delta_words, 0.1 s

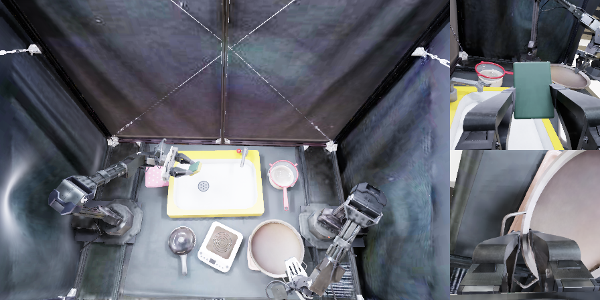R 277 1123 16, -14 97 19, -38 -23 90, 8. L -113 975 400, 99 -2 -16, -16 -20 -97, 34. Camera 1241, 2 90 44, 100 -2 0

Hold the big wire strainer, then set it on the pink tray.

R right 10 down 50 near 3 tipaway 6 cw 1 tipright 2 close 8 L right 21 down 24 tipaway 2 cw 2 tipleft 13 close 34
